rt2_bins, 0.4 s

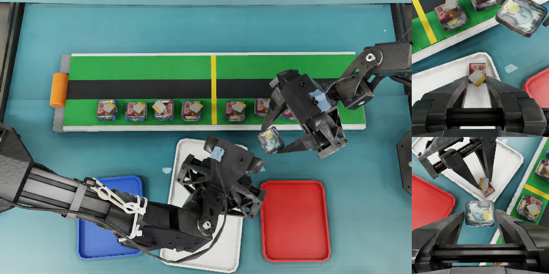R 40 -120 93, -33 57 -75, 87 49 -1, 42. L 4 -45 23, 63 -32 -71, -44 -90 1, 25. Camera -133 0 685, 28 0 -96, 0 -100 0

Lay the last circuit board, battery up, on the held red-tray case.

0 128 128 128 128 128 128 255 126 128 169 129 127 85 255
